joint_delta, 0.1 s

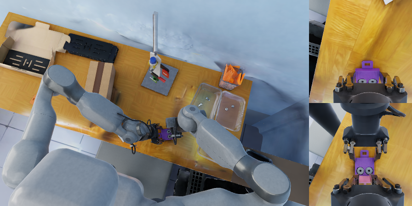R joints 42 31 -99 115 19 -22 -57, 339 -188 62, -8 15 -99, 90 44 -1, 27. L joints -16 -75 89 -108 79 -27 38, 323 -151 12, 20 -42 -88, 90 43 0, 58. Camera 123 -169 1282, 26 9 -96, 31 -95 0

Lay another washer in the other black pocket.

R501493502493504512497501 L500500500500500500500459
